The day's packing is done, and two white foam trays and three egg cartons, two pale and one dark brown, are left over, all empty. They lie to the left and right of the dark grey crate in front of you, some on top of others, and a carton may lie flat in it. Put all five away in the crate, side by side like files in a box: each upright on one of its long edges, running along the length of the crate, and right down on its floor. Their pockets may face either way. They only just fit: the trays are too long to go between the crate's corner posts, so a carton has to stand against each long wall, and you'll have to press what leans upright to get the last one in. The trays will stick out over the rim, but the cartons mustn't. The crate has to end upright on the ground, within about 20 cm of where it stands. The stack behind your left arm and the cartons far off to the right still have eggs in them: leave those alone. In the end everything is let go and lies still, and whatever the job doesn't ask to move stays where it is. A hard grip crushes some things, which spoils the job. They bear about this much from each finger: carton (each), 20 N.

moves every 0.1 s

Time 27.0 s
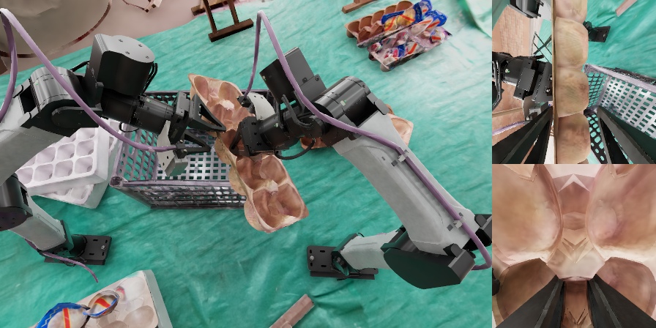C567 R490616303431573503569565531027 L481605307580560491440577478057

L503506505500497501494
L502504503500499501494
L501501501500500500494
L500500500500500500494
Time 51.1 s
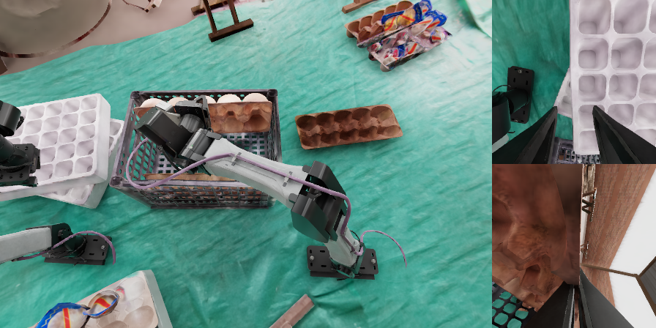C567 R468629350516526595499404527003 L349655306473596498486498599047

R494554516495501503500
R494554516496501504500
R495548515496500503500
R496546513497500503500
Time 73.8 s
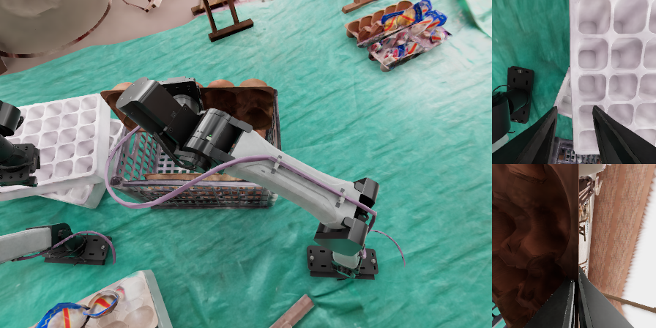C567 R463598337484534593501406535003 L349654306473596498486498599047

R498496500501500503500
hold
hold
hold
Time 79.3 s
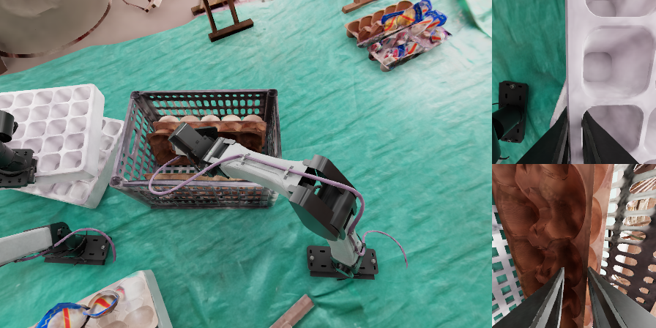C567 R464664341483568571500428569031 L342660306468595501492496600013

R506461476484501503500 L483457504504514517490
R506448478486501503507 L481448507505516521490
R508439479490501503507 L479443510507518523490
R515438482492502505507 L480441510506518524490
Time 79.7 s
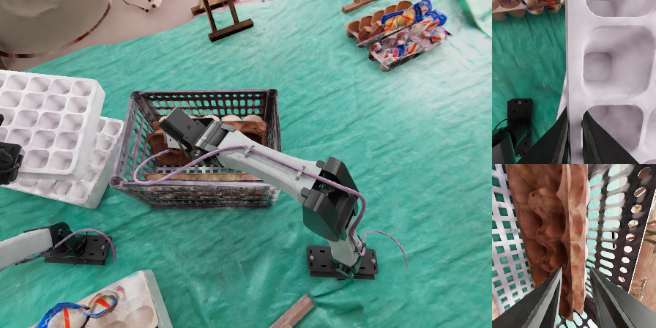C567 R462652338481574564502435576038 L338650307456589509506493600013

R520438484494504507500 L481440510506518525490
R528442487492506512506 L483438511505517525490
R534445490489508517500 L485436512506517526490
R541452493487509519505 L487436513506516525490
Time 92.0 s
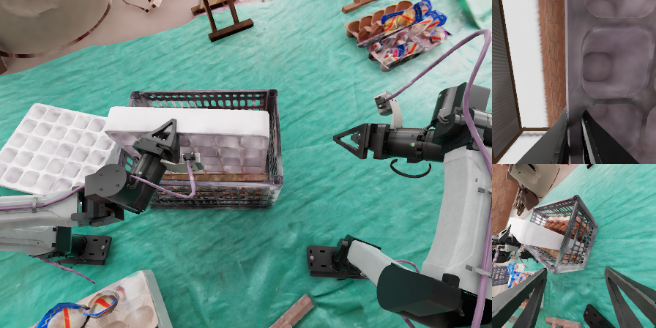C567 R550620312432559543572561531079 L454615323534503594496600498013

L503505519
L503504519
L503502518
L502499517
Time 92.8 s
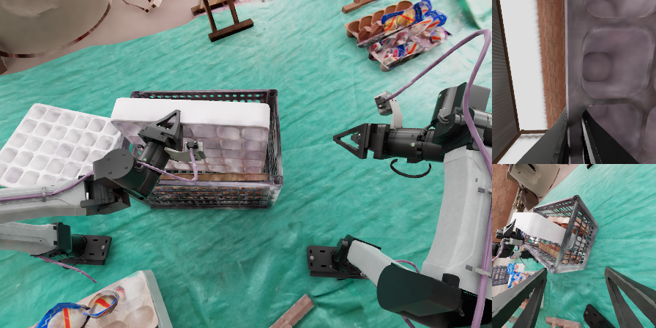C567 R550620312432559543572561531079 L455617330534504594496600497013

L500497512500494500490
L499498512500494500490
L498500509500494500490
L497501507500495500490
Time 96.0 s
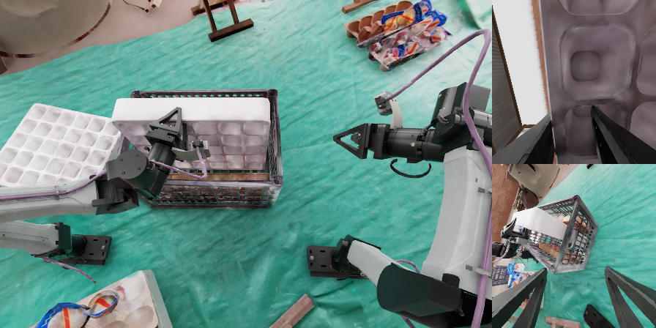C567 R550620312432559543572561531079 L454621331528506596494600496042

L493489480502501497500
L492488477501502498500
L491487475501502498500
L490480472501506498500
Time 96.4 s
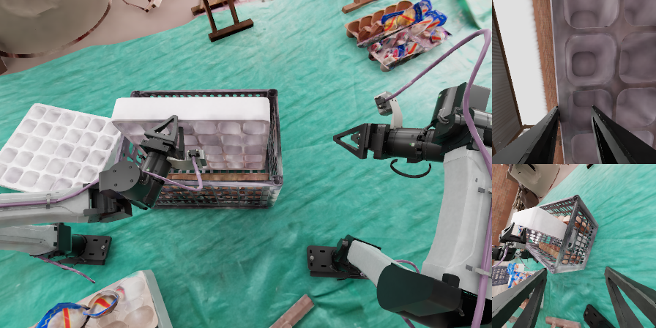C567 R550620312432559543572561531079 L453621326528505596494600496042

L490473471501509497500
L485464472500511494500
L483459474499511492500
L475462480497507488500
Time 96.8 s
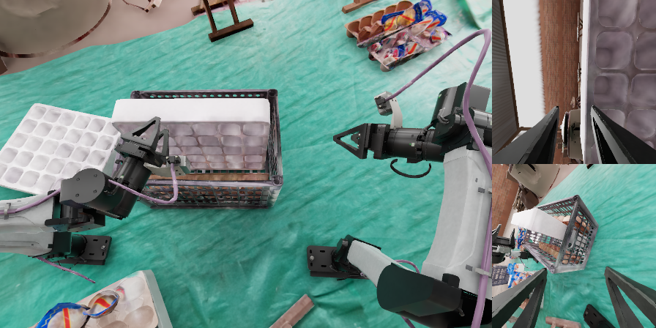C567 R550620312432559543572561531079 L448611319534504594499600497042

L469467485495503485500
L464474493493499482500
L461478499492495481500
L468484501494495484500
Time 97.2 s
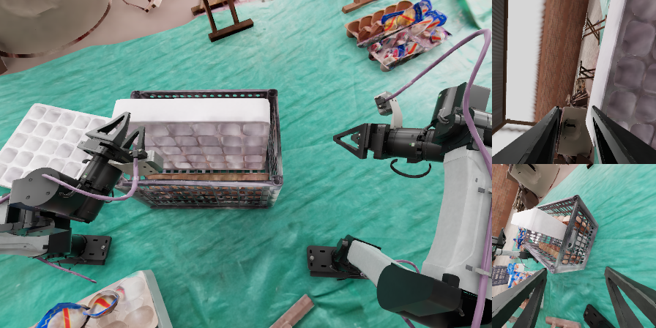C567 R550620312432559543572561531079 L436603316534504594516598490042

L466487505494493484500
L462487509494491482500
L465487508495492484500
L462488509495491482500
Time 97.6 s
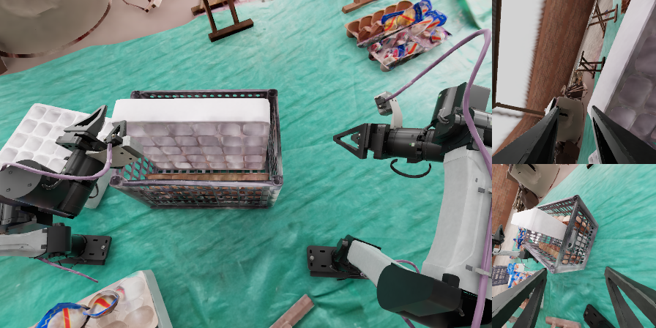C567 R550620312432559543572561531079 L426602319524506597531594487042

L461490510495490482500
L465492509496491484500
L462493509497491483500
L460495509497490482500
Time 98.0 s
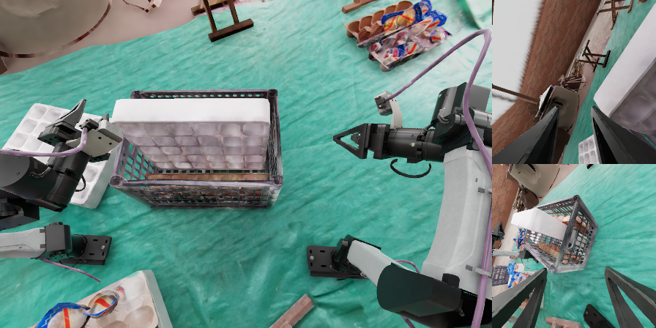C567 R550620312432559543572561531079 L415602323513508599545588487042

L464497508497491484500
L464502508497491484500
L463507508496490484500
L467507507497491486500
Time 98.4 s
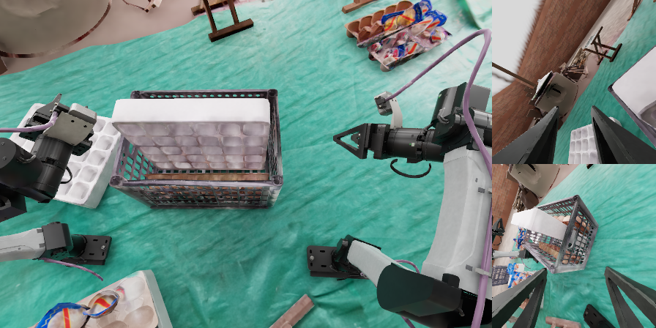C567 R550620312432559543572561531079 L402602327500510600560580492042

L466511506497491486500
L466514505496491485500
L469514505497492487500
L469515503497492486500
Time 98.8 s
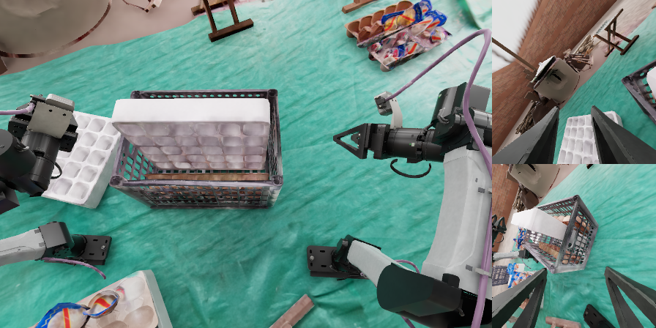C567 R550620312432559543572561531079 L390606329487513598571571500042

L468518502496492485500
L472517502496493487500
L471519501496492486500
L471522499496492486500
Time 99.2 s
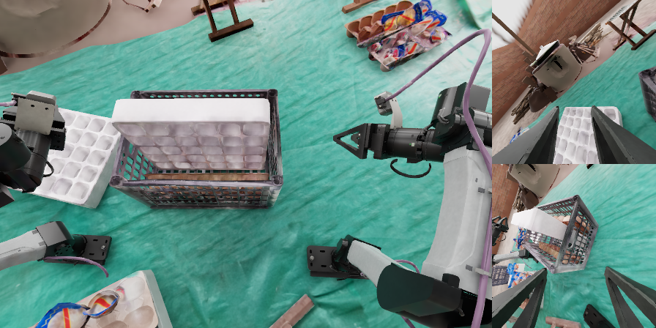C567 R550620312432559543572561531079 L381610331478518596578562506042

L474520499497493487500
L473522497497492486500
L472523496496491485500
L477521496496492487500
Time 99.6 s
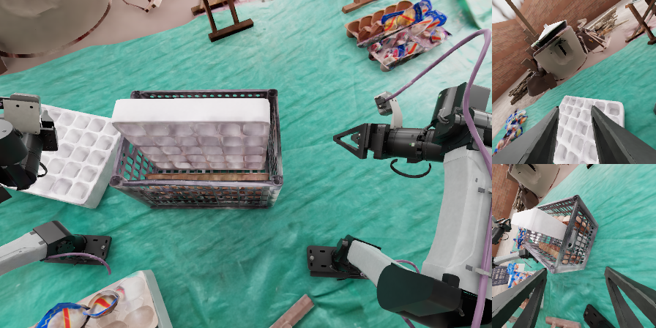C567 R550620312432559543572561531079 L369617330466526590584551517042

L477524494496492486500
L475527492496491485500
L479523492496492487500
L479525490496491486500
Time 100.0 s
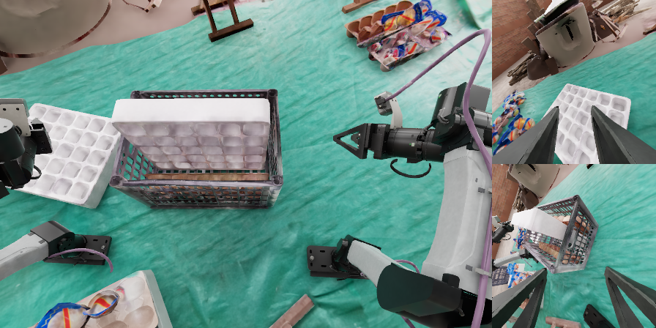C567 R550620312432559543572561531079 L360624328457534584587541528042

L479527489496490485500
L482523490497492487500
L482526488496491486500
L482528486496489485500
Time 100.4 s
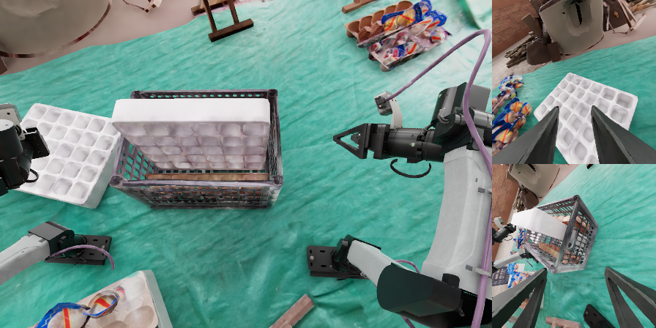C567 R550620312432559543572561531079 L353631326451542576587531538042

L486523488496492488500
L486526486495491487500
L485529484495489485500
L482534480494485482500
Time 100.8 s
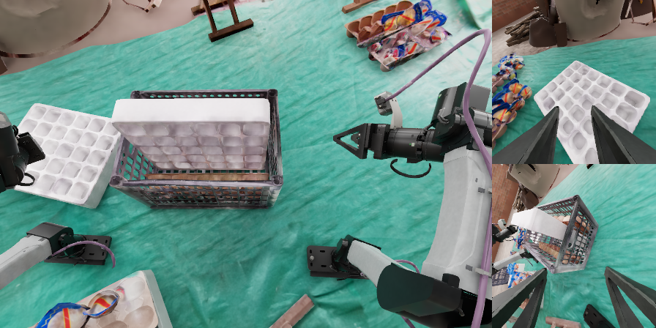C567 R550620312432559543572561531079 L346637321446552566583522551042

L484536478494485481500
L487537478494485481500
L489538478493484481500
L492538478493484480500
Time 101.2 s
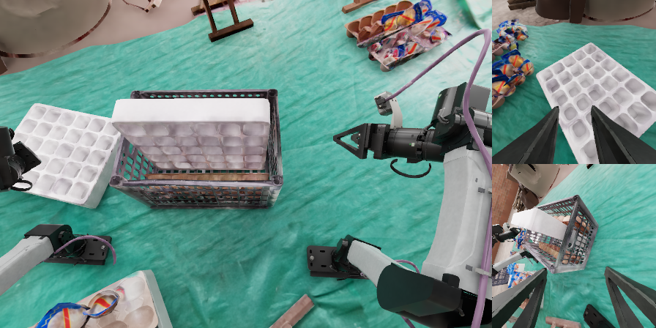C567 R550620312432559543572561531079 L340646315443562554575512565042

L494536478493484480500
L496535478494484480500
L498534479494484480500
L499534480494483480500
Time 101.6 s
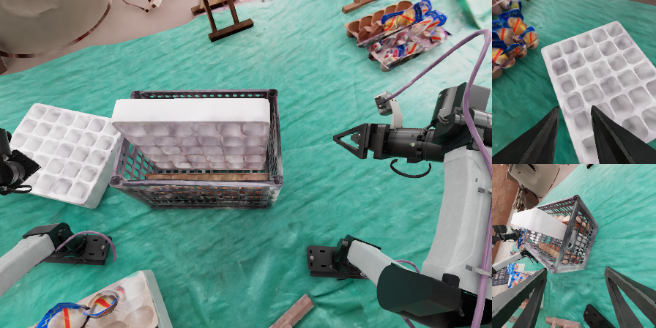C567 R550620312432559543572561531079 L336656309447577536559504580042

L500533481494483481500
L503524487496489486500
L504522489497490486500
L504520490497491487500
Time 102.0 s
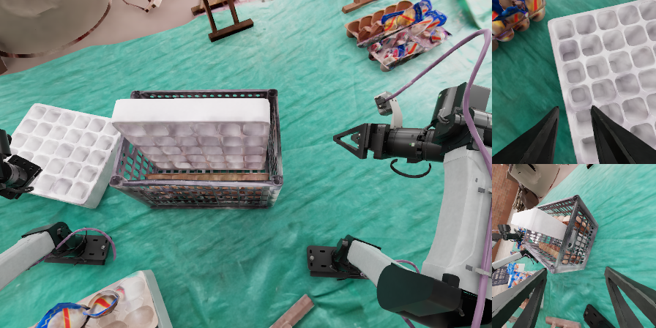C567 R550620312432559543572561531079 L335663305453585524547501588042

L503519490497490487500
L505515492497494490500
L505513493498496491500
L505512494498496492500
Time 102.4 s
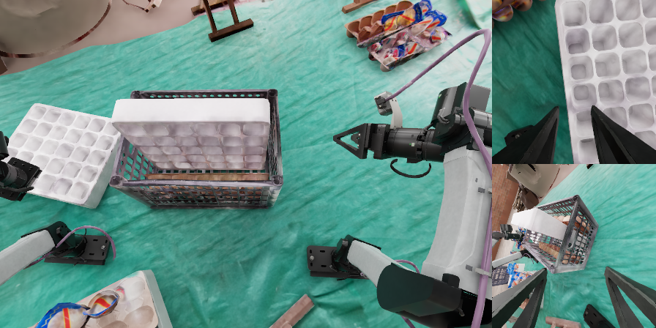C567 R550620312432559543572561531079 L334667303459589518536498593042

L504513494497496492500
L504513494497496492500
L503512494498496493500
L503511494498496493500
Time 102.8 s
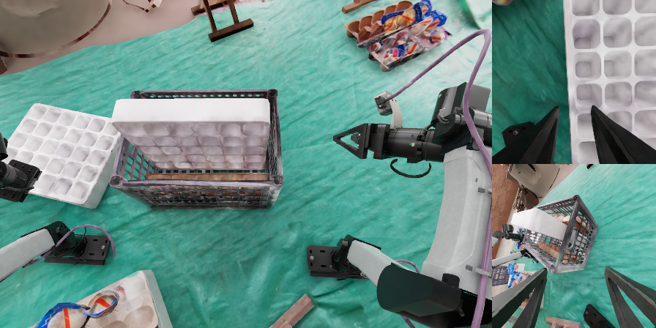C567 R550620312432559543572561531079 L333670302463592513530499596042

L504509496498498494500
L505506498499500495500
L505503499500501497500
L505502499
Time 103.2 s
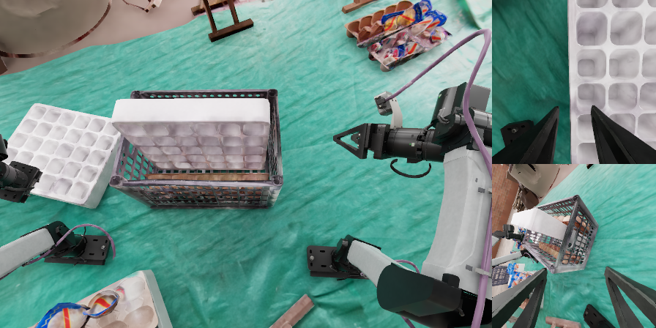C567 R550620312432559543572561531079 L333671302465593511527499596042

L505502499
L505502499
L504502499
L503501499
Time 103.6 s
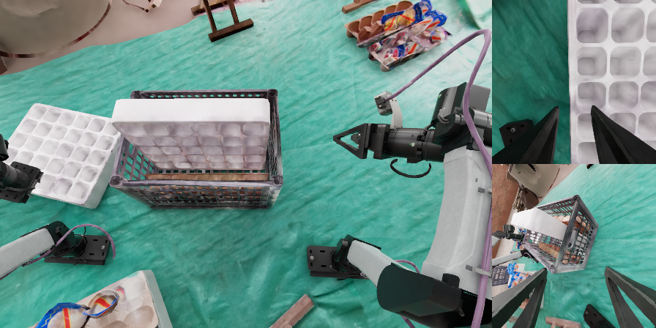C567 R550620312432559543572561531079 L334672302466593511527499596042

L502500499
hold
hold
hold
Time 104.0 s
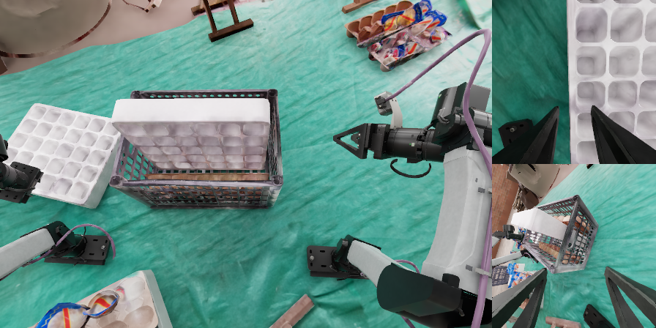C567 R550620312432559543572561531079 L334672302466593512527498596042

hold
L497513499
L493524500
L493522502
L490520506
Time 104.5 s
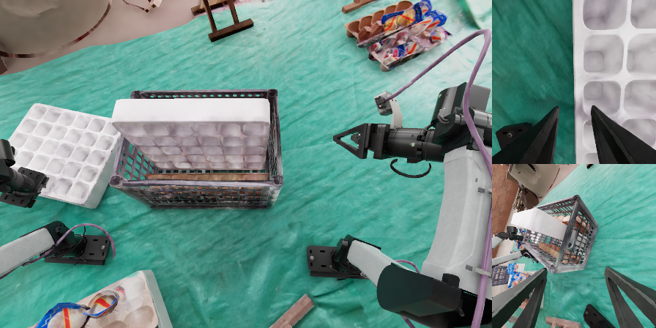C567 R550620312432559543572561531079 L334678299468594509527501596042

L488517511503500502500
L488518509503500502500
L489517509
L489512509503501502500
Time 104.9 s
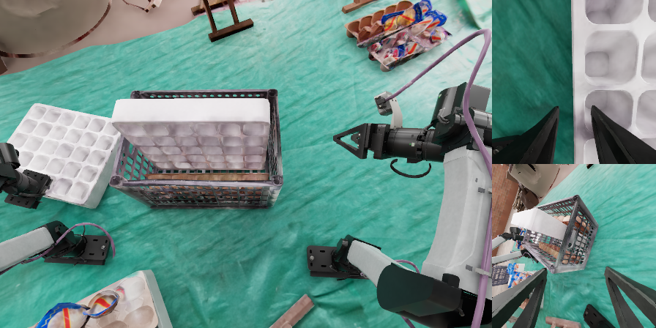C567 R550620312432559543572561531079 L332684300468594509527500596042

L490510510503501501500
L491509508
L493507507
L494507506
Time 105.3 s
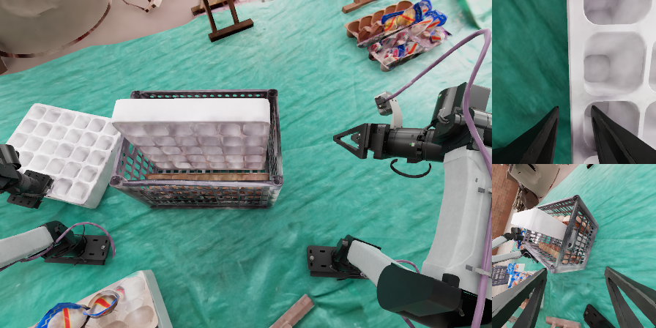C567 R550620312432559543572561531079 L330687301468594510528499596042

L494507506
L494508505
L495506504
L496503504
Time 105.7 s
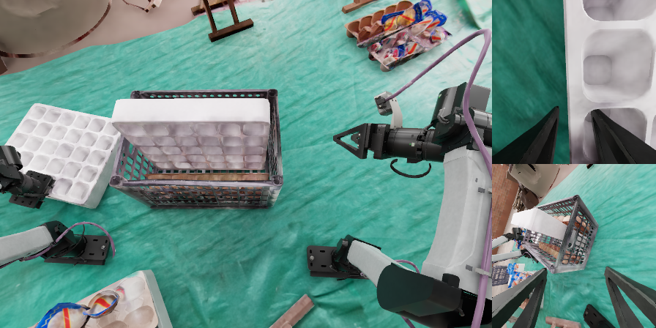C567 R550620312432559543572561531079 L330689302468594510528499596042

L496501504
L496501503
L497501503
L497502502
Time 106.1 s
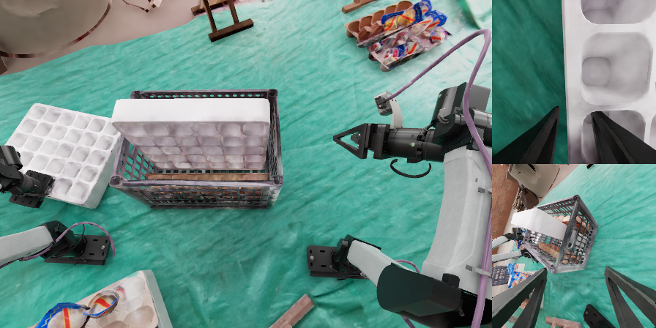C567 R550620312432559543572561531079 L329689302467594511528499596042

L498501502500500501460
L498500502501500501460
L499500501500500501480
L499500501500500500489
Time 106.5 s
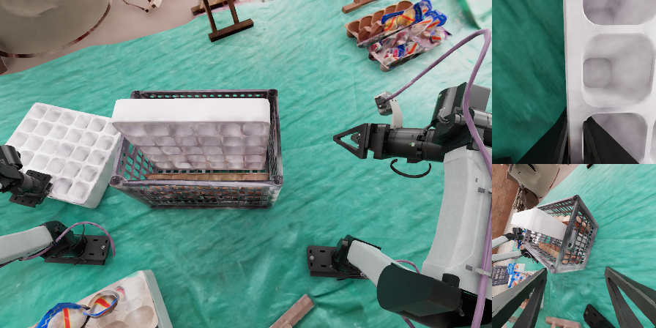C567 R550620312432559543572561531079 L329689302467594511528498596012

L499500500500499500489
L499500500500500501489
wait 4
L500482500
L502464499500501502490
L504447499500505506490
L506436500501509511490
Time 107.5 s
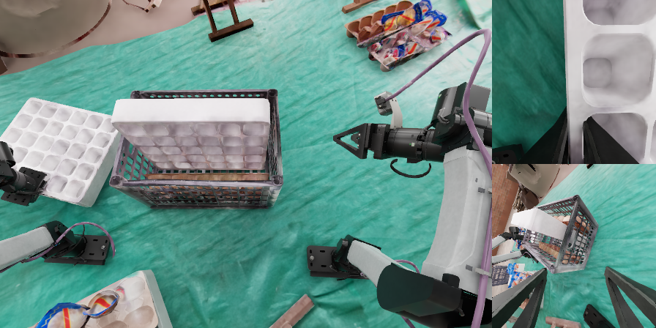C567 R550620312432559543572561531079 L329680303464592513530498595013

L507436500499513515490
L507440498497515517490
L503441500496515519490
L499440503497515520490
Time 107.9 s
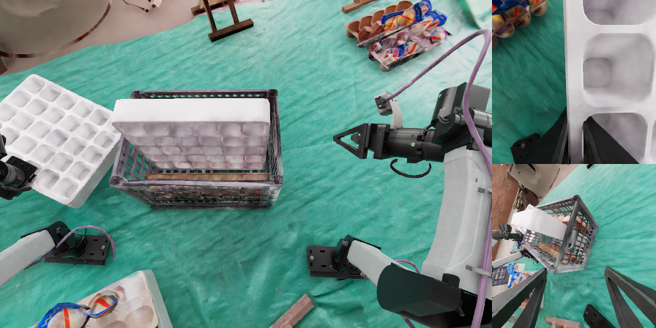C567 R550620312432559543572561531079 L331665305454587520545502589013

L497436507499515522490
L495434509501514523490
L496430511502514523490
L497428512502514524490
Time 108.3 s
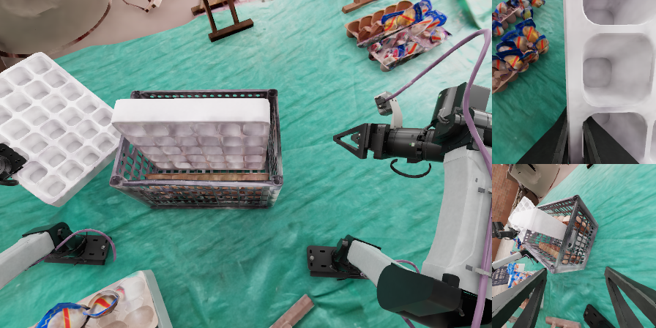C567 R550620312432559543572561531079 L331647309441575531560514579013

L499424513503514524490
L500423513503514525490
L502420512504513525490
L504419511504512525490
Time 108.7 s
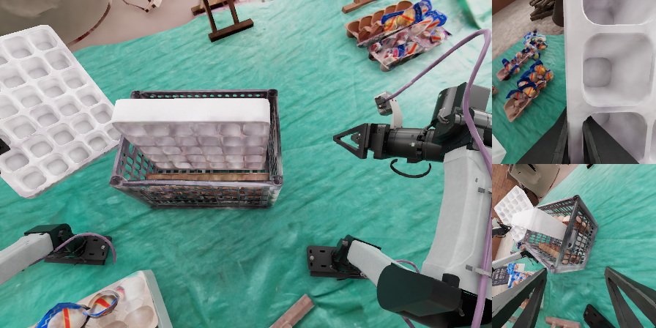C567 R550620312432559543572561531079 L333626315433559545569526568013

L507417511504512525490
L508417509505511524490
L511417507505510524490
L513416505506509523490
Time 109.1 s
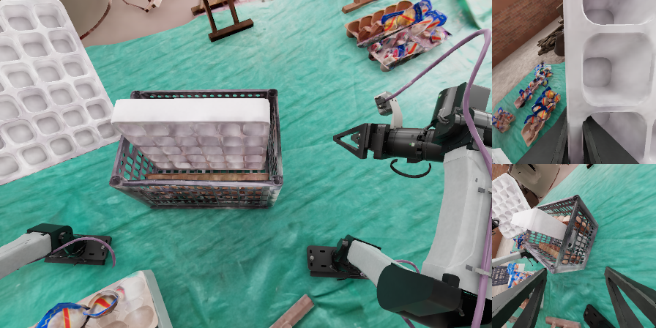C567 R550620312432559543572561531079 L337604321430542558571541557013

L517416504507509522490
L518416501507509521490
L521417498508509519490
L522418496508509518490
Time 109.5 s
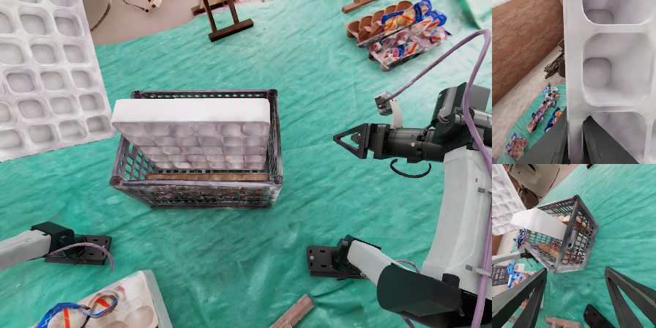C567 R550620312432559543572561531079 L345581324433525570570554548013

L526420493508511517490
L529423492507512516490
L533428489506514514490
L535432488505515513490
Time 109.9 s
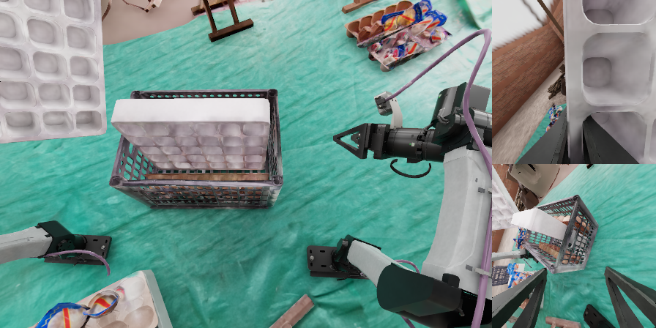C567 R550620312432559543572561531079 L356562325442512581568562539013

L536441488504516512490
L537449487503518511490
L535458488502518510490
L534464488502518509490
